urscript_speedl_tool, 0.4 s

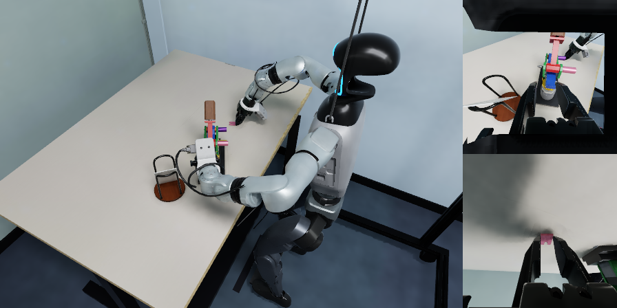R 30 828 966, -39 92 3, -7 0 -100, 20. L -73 676 636, -15 36 92, 99 -1 16, 32. Camera 843, 0 73 69, 100 -1 0

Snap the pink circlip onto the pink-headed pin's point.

speedl(in_tool([0.000, 0.000, 0.000, 0.00, 0.00, 0.00]), a=5) # right
rq_move(255) # right
speedl(in_tool([-0.054, -0.051, -0.048, 0.21, 0.24, -0.05]), a=5) # left
rq_move(150) # left
